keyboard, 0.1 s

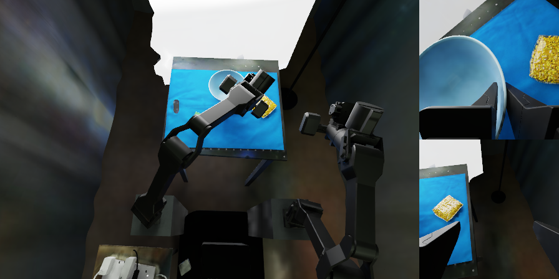R 377 647 319, 15 68 72, 98 0 -20, 86. L 138 773 490, 6 78 63, 80 33 -49, 6. Camera 878, 1 93 36, 100 -1 0

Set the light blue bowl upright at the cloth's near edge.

L> d5 s33 e3 x6
